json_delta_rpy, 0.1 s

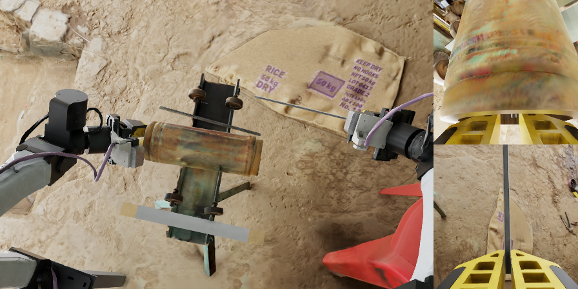R 498 -235 893, 42 60 -68, 83 4 56, 4. L 348 179 837, 46 -76 -45, -80 -14 -58, 15. Camera 115 -51 1654, 31 10 -95, 31 -95 0

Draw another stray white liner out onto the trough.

{"right": {"position": {"x": -1.0, "y": 13.1, "z": -0.4}, "rotation": {"roll": -0.1, "pitch": 5.0, "yaw": 0.1}, "grip": 0.00}}
